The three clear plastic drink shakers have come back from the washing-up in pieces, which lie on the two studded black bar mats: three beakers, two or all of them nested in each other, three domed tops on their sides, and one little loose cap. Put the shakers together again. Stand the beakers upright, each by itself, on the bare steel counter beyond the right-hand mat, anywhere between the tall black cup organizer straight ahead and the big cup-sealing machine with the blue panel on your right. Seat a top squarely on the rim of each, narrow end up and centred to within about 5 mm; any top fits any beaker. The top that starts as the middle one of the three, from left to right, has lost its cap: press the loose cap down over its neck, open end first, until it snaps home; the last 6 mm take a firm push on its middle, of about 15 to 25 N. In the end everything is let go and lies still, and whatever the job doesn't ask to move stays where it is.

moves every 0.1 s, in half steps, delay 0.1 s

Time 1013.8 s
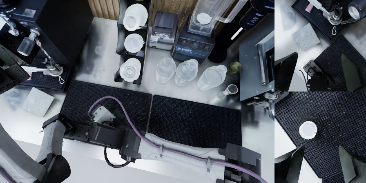C572 R474664262459584535566501575069 L394611299460569560583500555087

R463508488505500503500
R463510488
R466508492505502503500
R466506492505502503500
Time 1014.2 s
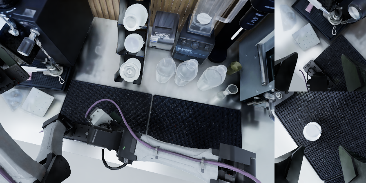C572 R472665260459584534565501576069 L394611299460569560583500555087

R468506492507500503500
R468506490507500503500
R472504493507502503500
R475502496507502503500
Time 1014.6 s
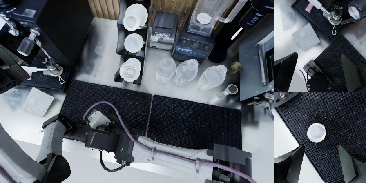C572 R470667258458584534564501577069 L394611299460569560583500555087

R478500502507504503500
R478498502506504501500
R480498504506504501500
R482500503506504501500
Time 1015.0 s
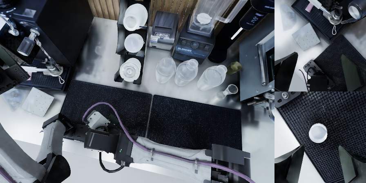C572 R469667258457584534564501577069 L394612299460569560583500555087

R490502502
R494502501
R494500503
R496498503
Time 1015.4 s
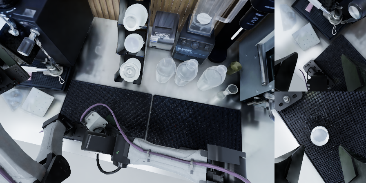C572 R467667258458583536565500576069 L394612299460569560583500555087

hold
hold
hold
R488502502501498504500
R478504504501498508500
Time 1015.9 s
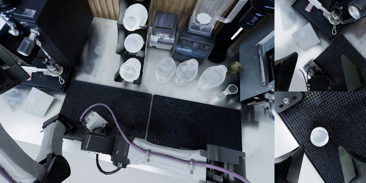C572 R467667258458583537565499576069 L394612299460569560583500555087

R475522507501498508500
R475538507501500506500
R487552504
R500558502500500498500
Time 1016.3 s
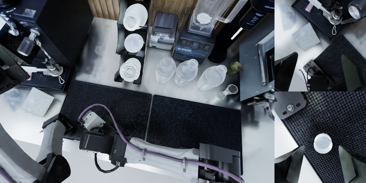C572 R463670259455581537565501576069 L394612299460569560583500555087

R513552502499500494500
R520548498499500492500
R522536498499500492500
R522528498499500494500
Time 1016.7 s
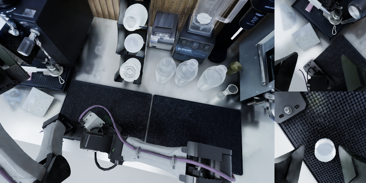C572 R462675259455581537565501576069 L394612299460569560583500555087

R520522498499500494500
R520522498499500494500
R522522498499498492460
R522522498499500492460
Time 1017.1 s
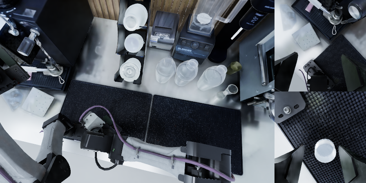C572 R462676259455581537565501576061 L394612299460569560583500555087

R520518498499500494460
R518516499499500494460
R518514499499498494460
R518512499499498492460
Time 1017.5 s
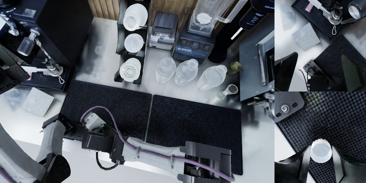C572 R462677259454581538565502576043 L394612299460569560583500555087

R520490498499498492490
R522470496498498490490
R518446497498498490490
R514422497499500494490
R512426500
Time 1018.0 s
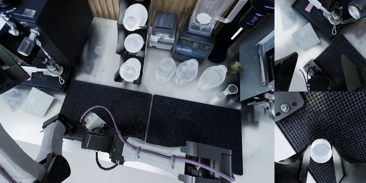C572 R464676259458583537565499576043 L394612299460569560583500555087

R502430502
R492436503501498508490
R487440504502498510490
R483440505502498512490
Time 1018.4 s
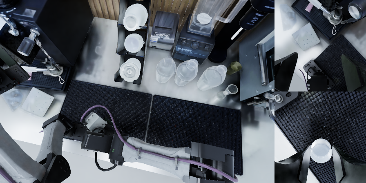C572 R466675258462585536565497576043 L394612299460569560583500555087

R480440504502498512490
R480446504502498512490
R488466500501498508490
R498490500
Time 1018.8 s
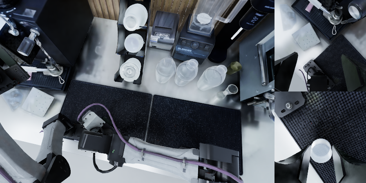C572 R464667259457582537565500576043 L394612299460569560583500555087

R504506497
R502508500
R500508498
R500506498
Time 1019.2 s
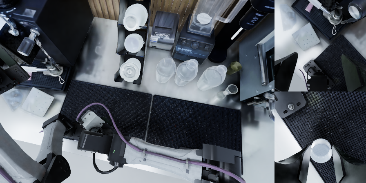C572 R464666259457582537565500576043 L394612299460569560583500555087

R498506498
R500506500
R500506500
R498506498
R498506498
R500506498
R521498502497502492490
R543492504493502483490
R568466526491508481490
R585438552491514485490
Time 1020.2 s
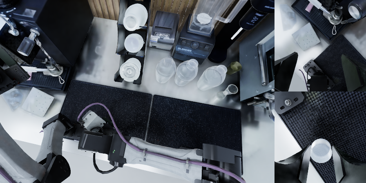C572 R467667259461585536565498576043 L394612299460569560583500555087

R589426563492518491490
R586424558495516495490
R579436545493514495490
R559458524495508493490
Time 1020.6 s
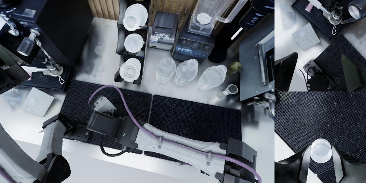C572 R478658269468587537572497569043 L394612299460569560583500555087

R560462526493508493490
R564458529493510495490
R574450539494514499490
R560452530496510501490
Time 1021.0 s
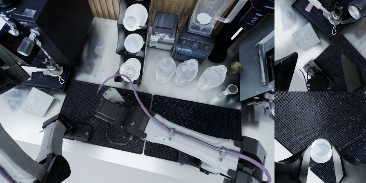C572 R487655275474590535576497565043 L394612299460569560583500555087

R558452526498510502490
R562454527496510501490
R574450535496512501490
R560456528498510500490
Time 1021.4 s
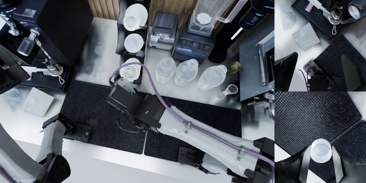C572 R496649281476590536581498559043 L394612299460569560583500555087

R555452525498508502490
R558452526499508504490
R567446535499510504490
R558454528501510504490
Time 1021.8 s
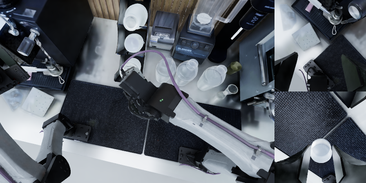C572 R504644288478590537585499553043 L394612299460569560583500555087

R551450525501508506490
R552450527501506506490
R560444540503510508490
R550450530505508505490
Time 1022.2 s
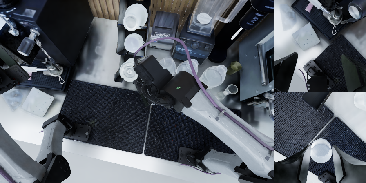C572 R513638295479590539588500547043 L394612299460569560583500555087

R544450531505506505490
R543450535507504507490
R550444550509506506490
R542458541507506505490
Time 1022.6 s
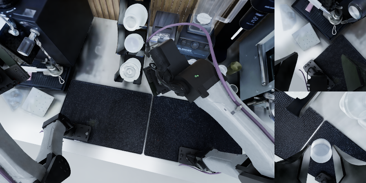C572 R520631302478587544591501542043 L394612299460569560583500555087

R532464543507504503490
R528472552505502503490
R533474567505504503490
R527484558
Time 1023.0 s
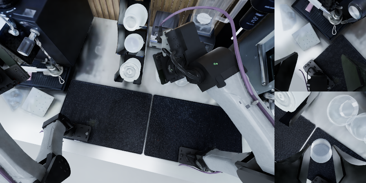C572 R526624311478584550592501538043 L394612299460569560583500555087

R519496560502504500490
R511502561
R510506567500504500490
R511506563
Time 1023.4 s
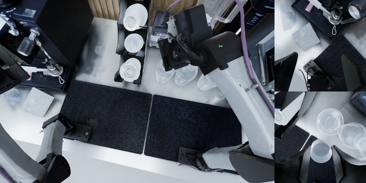C572 R529622322480582553594500535043 L394612299460569560583500555087

R509506539
R503508530
R500516524498500500490
R499518527
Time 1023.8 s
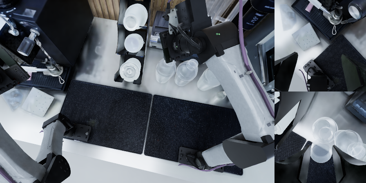C572 R530623329481582554594500534043 L394612299460569560583500555087

R499520529
R501514528
R501510528
R499508531
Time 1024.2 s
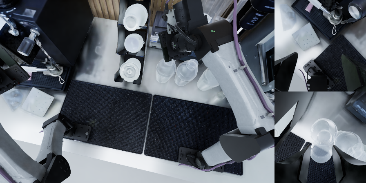C572 R531626331482584552594499534043 L394612299460569560583500555087

R496508533
R496506531
R494504525
R496500521
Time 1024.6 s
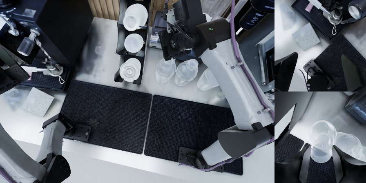C572 R531627333482584552594499534043 L394612299460569560583500555087

R497498519
R497500519
R497500519
R497500517
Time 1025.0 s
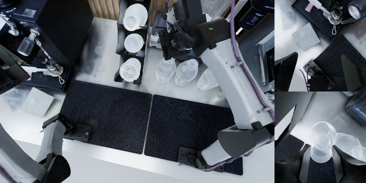C572 R531627334482583552594500534043 L394612299460569560583500555087

R498500511
R497500505
hold
hold
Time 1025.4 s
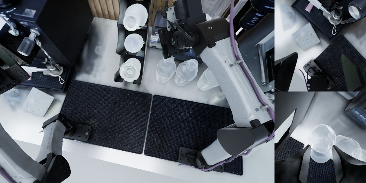C572 R530627335481582553594500534043 L394612299460569560583500555087

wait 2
R502502500500500498490
R504506501497502496490
R505512503
R505518503
R504522499
R504526499
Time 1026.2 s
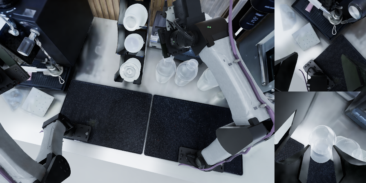C572 R530627336481582553594500534043 L394612299460569560583500555087

R506528497
R507532493
R507530493
R507526493
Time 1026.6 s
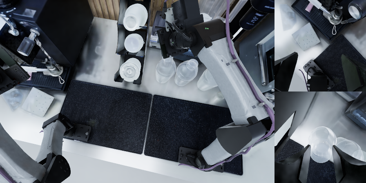C572 R529629337480582554594500534043 L394612299460569560583500555087

R510530486495500497490
R512538477491500496490
R515538473487500494490
R515540471484502493490
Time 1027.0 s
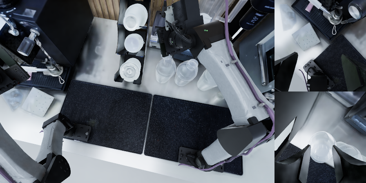C572 R529629339479579558594500534043 L394612299460569560583500555087

R515540471484502493490
R515540471484502493490
R515540469484502493490
R515540469482502493490
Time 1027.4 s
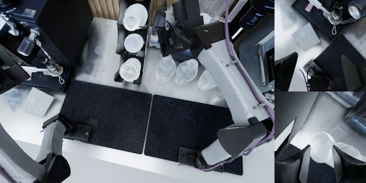C572 R529629340479579558594500534043 L394612299460569560583500555087

R515538469482502493490
R513536473482502493490
R513536473482502493490
R512536475484500493490
